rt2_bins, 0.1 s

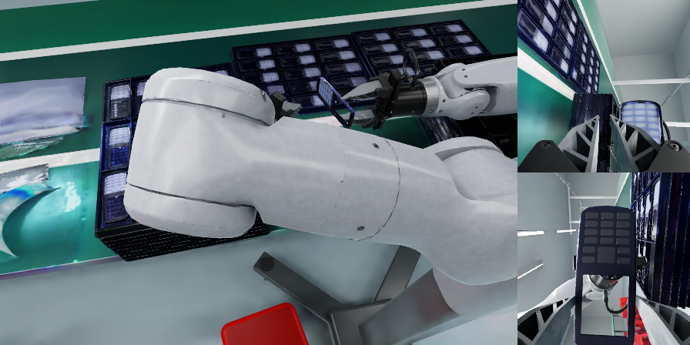R 320 194 273, -2 100 0, 0 0 -100, 51. L 359 274 241, 56 -79 -24, 6 -25 97, 10. Camera -125 440 762, 55 -9 -83, -17 -99 -1

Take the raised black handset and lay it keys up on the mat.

0 128 128 128 128 128 128 143 130 134 126 141 133 129 227
